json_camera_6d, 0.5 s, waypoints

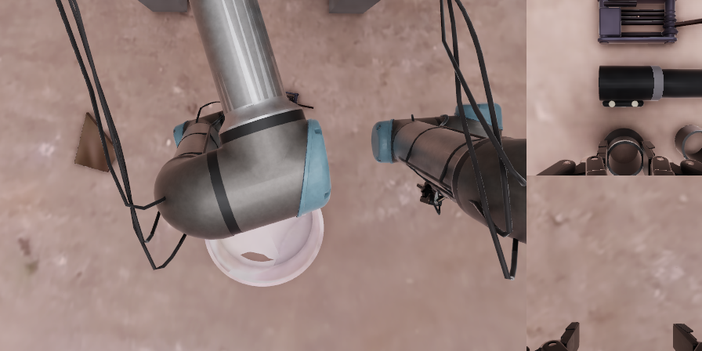R 383 -21 1091, 0 -18 98, -18 97 18, 88. L 16 -78 1263, -2 -18 98, 98 18 5, 35. Camera 1282, 1 18 -98
{"right": {"position": [0.383, -0.021, 1.091], "rotation": [0.983, 0.180, 0.036, -0.183, 0.967, 0.176], "gripper": 0.088}, "left": {"position": [0.016, -0.078, 1.263], "rotation": [0.185, -0.968, -0.171, 0.983, 0.179, 0.050], "gripper": 0.035}}

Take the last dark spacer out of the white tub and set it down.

{"right": {"position": [0.384, -0.021, 1.091], "rotation": [0.983, 0.180, 0.034, -0.183, 0.967, 0.177], "gripper": 0.084}, "left": {"position": [0.017, -0.078, 1.261], "rotation": [0.183, -0.968, -0.172, 0.983, 0.177, 0.050], "gripper": 0.049}}
